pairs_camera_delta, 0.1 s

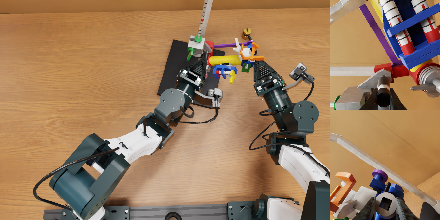R 251 -127 748, -37 -91 20, 49 -1 87, 22. L 103 -130 773, 51 -82 27, -2 30 95, 12. Camera 928, 0 -32 -95

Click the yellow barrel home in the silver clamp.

R: position x=-2 y=+0 z=-3 rotation rx=+0.3 ry=-0.9 rz=-0.9 grip=-22 | L: position x=+1 y=-5 z=+2 rotation rx=+0.0 ry=+0.0 rz=-0.3 grip=-12
